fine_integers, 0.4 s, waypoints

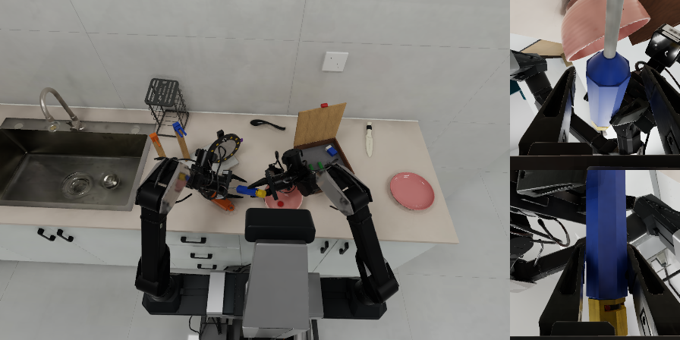R 305 49 146, -26 94 -22, -48 -32 -81, 29. L 327 92 123, 7 -84 -53, 88 -19 43, 51. Camera -172 47 1051, 53 0 -85, 2 -100 2
30538,4947,14587,-18131,2873,6037,2901,32746,9174,12276,18441,11697,-5573,5085

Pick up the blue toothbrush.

30546,4925,14579,-18134,2870,6034,0,32704,9151,11989,18474,11740,-5405,942
